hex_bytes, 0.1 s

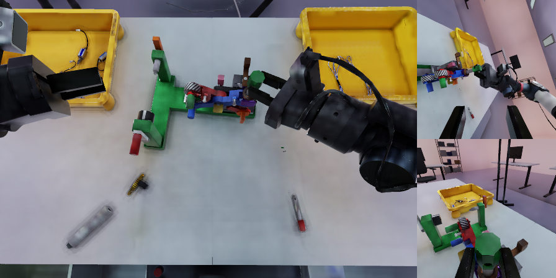R 94 395 231, -79 22 58, 59 1 80, 26. L -154 279 168, 91 22 36, 34 -89 -31, 45. Camera 602, 0 96 29, 100 0 0

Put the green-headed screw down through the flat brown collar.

7F37FE809800800800FFF800800800800800800000
